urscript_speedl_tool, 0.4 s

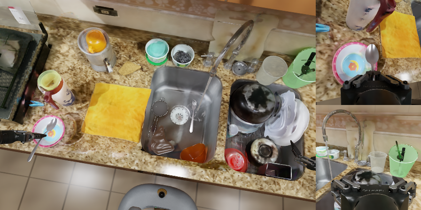R 541 842 172, -19 29 94, 98 -2 21, 102. L -465 922 197, 48 85 23, 87 -44 -23, 7. Camera 1265, 0 94 33, 100 0 0

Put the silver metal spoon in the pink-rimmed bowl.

speedl(in_tool([0.000, 0.000, 0.000, 0.00, 0.00, 0.00]), a=5) # right
rq_move(0) # right
speedl(in_tool([-0.015, -0.056, -0.033, 0.21, -0.29, 0.16]), a=5) # left
rq_move(255) # left
